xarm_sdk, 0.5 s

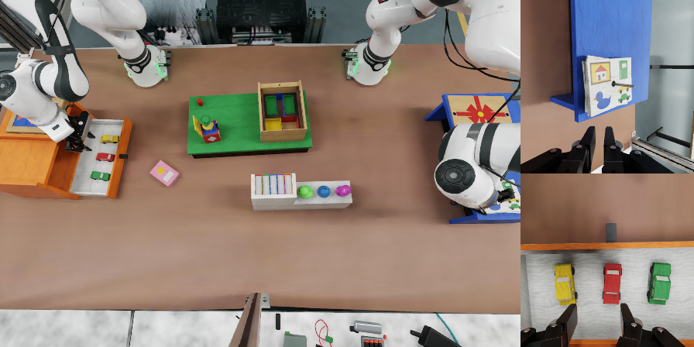R 419 -644 136, -1 1 -100, 100 -4 -1, 50. L 686 681 294, 0 74 -67, -1 67 74, 13. Camera 853 32 1049, -32 -1 -95, 0 100 -1
right.set_servo_cartesian([419.2, -644.0, 136.2, -179.6, -0.4, 87.5])
right.set_gripper_position(477)
left.set_servo_cartesian([686.2, 681.4, 293.7, 132.2, 0.2, -179.5])
left.set_gripper_position(128)

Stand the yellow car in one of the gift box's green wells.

right.set_servo_cartesian([360.1, -639.3, 94.2, -179.9, -0.3, 91.5])
right.set_gripper_position(475)
left.set_gripper_position(131)
